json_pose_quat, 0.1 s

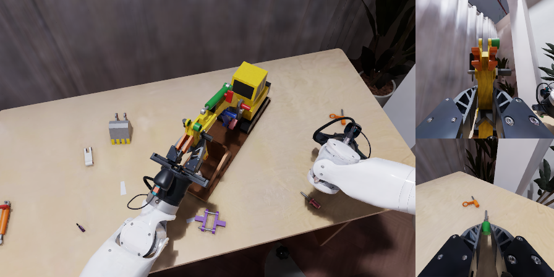R 463 -422 45, 54 -59 -60, -74 -67 -2, 15. L 476 -8 203, 67 -63 39, -69 -72 1, 20. Camera 84 62 819, 52 -12 -84, -23 -97 0
{"right": {"position": [0.463, -0.422, 0.045], "rotation": [0.173, 0.816, -0.369, 0.410], "gripper": 0.015}, "left": {"position": [0.476, -0.008, 0.203], "rotation": [0.312, 0.512, -0.202, 0.774], "gripper": 0.020}}

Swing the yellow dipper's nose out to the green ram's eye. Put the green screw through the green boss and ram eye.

{"right": {"position": [0.464, -0.421, 0.050], "rotation": [0.171, 0.815, -0.370, 0.411], "gripper": 0.000}, "left": {"gripper": 0.000}}
